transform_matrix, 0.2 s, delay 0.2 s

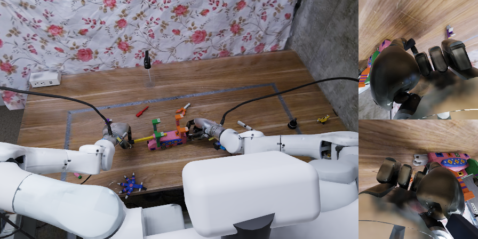R 535 -18 37, 7 71 -70, -98 19 9, 0, tips 7 -168 230, 6 -172 232, 9 -149 145, 31 -152 139, 49 -153 126. L 514 218 66, 9 -25 -96, 98 18 4, 14, tips -29 160 223, -30 185 221, -17 158 128, 3 162 122, 21 171 111. Camera -174 120 1060, 61 -9 -78, -15 -99 0
right matrix: -0.196 -0.978 0.073 0.535 -0.675 0.189 0.713 -0.018 -0.711 0.090 -0.697 0.037; gripper: 0.000; thumb: 0.007 -0.168 0.230; index: 0.006 -0.172 0.232; middle: 0.009 -0.149 0.145; ring: 0.031 -0.152 0.139; little: 0.049 -0.153 0.126
left matrix: -0.160 0.983 0.089 0.514 0.951 0.178 -0.252 0.218 -0.263 0.044 -0.964 0.066; gripper: 0.014; thumb: -0.029 0.160 0.223; index: -0.030 0.185 0.221; middle: -0.017 0.158 0.128; ring: 0.003 0.162 0.122; little: 0.021 0.171 0.111

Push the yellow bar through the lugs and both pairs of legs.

right matrix: -0.195 -0.978 0.073 0.535 -0.675 0.187 0.714 -0.019 -0.712 0.090 -0.697 0.036
left matrix: -0.153 0.984 0.086 0.514 0.952 0.170 -0.256 0.195 -0.267 0.042 -0.963 0.065; gripper: 0.000; thumb: -0.030 0.159 0.223; index: -0.030 0.184 0.221
